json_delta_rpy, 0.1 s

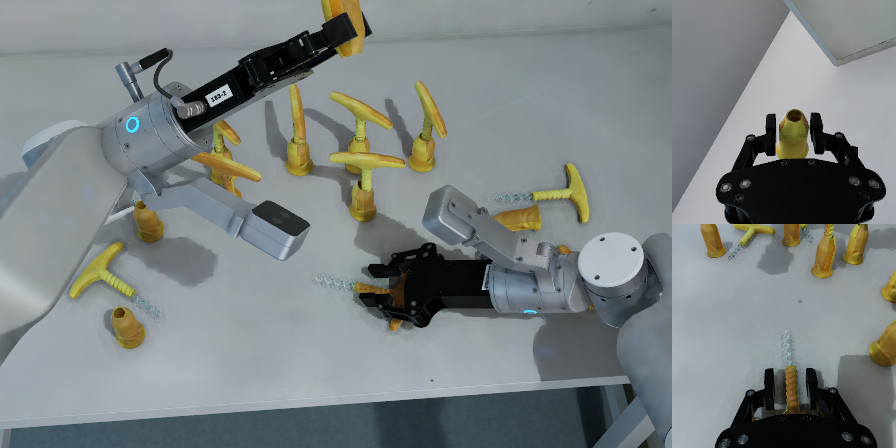R 588 -56 25, 23 85 -47, 96 -26 0, 28. L 585 -9 414, 12 -84 54, 69 -32 -65, 29. Camera 149 1 870, 52 -1 -85, -1 -100 1

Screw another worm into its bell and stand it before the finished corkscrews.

{"right": {"position": {"x": -0.2, "y": 0.1, "z": -3.8}, "grip": 0.39}, "left": {"position": {"x": -0.4, "y": -1.5, "z": -0.3}, "grip": 0.00}}
